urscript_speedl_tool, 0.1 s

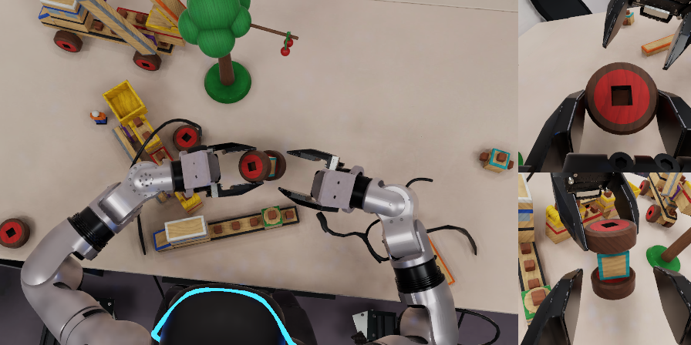R 47 783 218, -88 33 35, 23 -36 91, 53. L -10 787 229, 95 23 20, 15 22 -96, 51. Camera 917, 0 96 27, 100 0 0

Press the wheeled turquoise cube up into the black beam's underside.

speedl(in_tool([-0.008, -0.011, 0.024, 0.07, -0.05, -0.03]), a=5) # right
rq_move(99) # right
speedl(in_tool([0.004, 0.010, -0.006, -0.10, 0.00, 0.08]), a=5) # left
rq_move(222) # left
